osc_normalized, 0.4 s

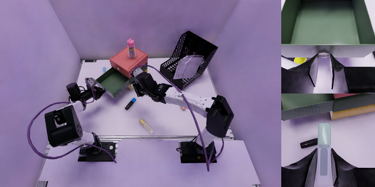R 316 58 186, 65 51 -56, 61 -79 -1, 25. L 355 297 122, 73 -62 -27, -65 -76 0, 21. Camera -127 20 854, 52 2 -85, 0 -100 -2

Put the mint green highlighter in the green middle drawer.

[0.426, 0.557, -0.028, 0.009, 0.004, 0.070, 1.00, 0.000, 0.000, 0.000, 0.000, 0.000, 0.000, 1.00]
